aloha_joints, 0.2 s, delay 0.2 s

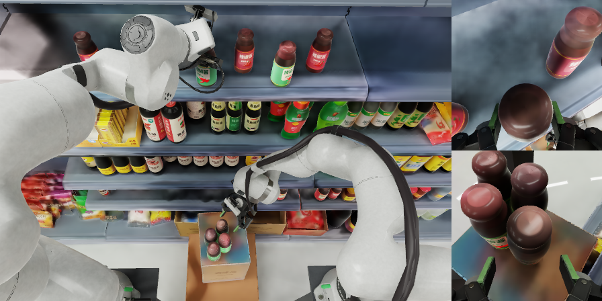R joints -2 91 27 -93 18 154 -142, 325 -14 -321, -47 53 -71, 76 65 -1, 80. L joints -24 -12 -3 -134 -2 166 3, 557 60 404, 61 -32 -73, -46 -89 1, 58. Camera -119 24 1025, 52 -2 -85, -1 -100 2
[-0.419, -0.214, -0.061, -2.346, -0.036, 2.890, 0.054, 0.68, -0.034, 1.593, 0.466, -1.624, 0.309, 2.680, -2.481, 0.93]

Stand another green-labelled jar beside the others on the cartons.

[-0.427, -0.339, -0.054, -2.443, -0.046, 2.894, 0.072, 0.46, -0.136, 1.355, 0.484, -1.979, 0.427, 2.923, -2.431, 0.93]
